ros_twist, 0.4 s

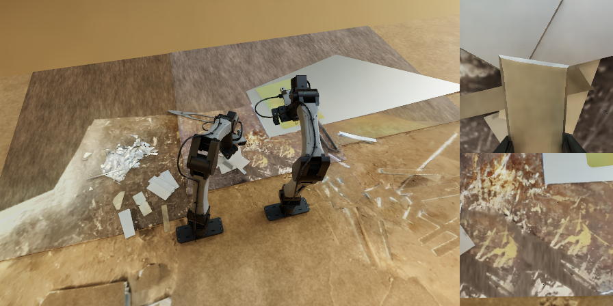R 274 -246 309, 47 -1 -88, 0 -100 1, 98. L 307 5 84, 4 -2 -100, -93 -36 -3, 26. Camera -450 184 1130, 58 -15 -80, -24 -97 0

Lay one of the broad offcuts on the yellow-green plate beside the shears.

right_twist: {linear: {x: 0.000, y: 0.000, z: 0.000}, angular: {x: 0.00, y: 0.00, z: 0.00}}
right_gripper: {position: 0.098}
left_twist: {linear: {x: -0.001, y: 0.001, z: -0.001}, angular: {x: -0.01, y: -0.01, z: 0.00}}
left_gripper: {position: 0.022}
